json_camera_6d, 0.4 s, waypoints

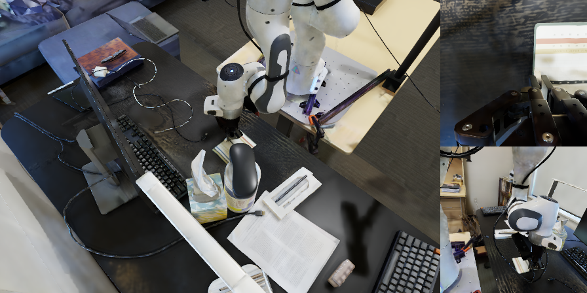R 33 -37 1120, 0 53 85, 65 65 -40, 8. Camera 951, 0 -53 -85
{"arm": {"position": [0.033, -0.037, 1.120], "rotation": [0.763, -0.548, 0.342, 0.646, 0.651, -0.399], "gripper": 0.008}}

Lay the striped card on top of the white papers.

{"arm": {"position": [0.043, -0.082, 1.028], "rotation": [0.764, -0.547, 0.343, 0.645, 0.651, -0.400], "gripper": 0.000}}
